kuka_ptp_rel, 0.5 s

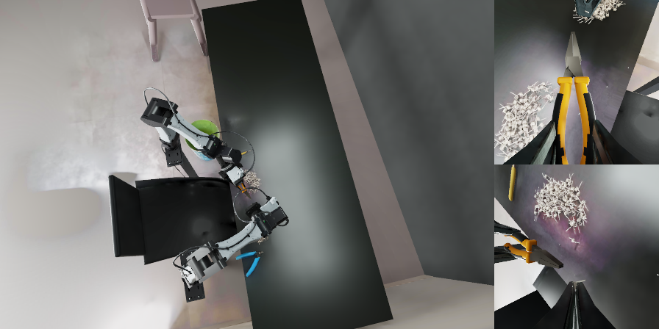R joints 21 110 77 -47 -37 -5, 324 -80 92, -8 61 -79, 47 -67 -57, 4. L joints -35 91 43 0 21 22, 282 40 77, 30 -65 -70, -90 -43 1, 32. Camera 249 -253 1360, 7 28 -96, 98 -21 1

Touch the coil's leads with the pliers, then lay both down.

R: PTP_REL {A1 0.01, A2 -0.21, A3 -0.03, A4 0.04, A5 -0.18, A6 0.01}
R: GRIP(0.0)
L: PTP_REL {A1 -1.40, A2 1.84, A3 2.77, A4 -0.48, A5 -0.88, A6 -1.19}
L: GRIP(0.0)
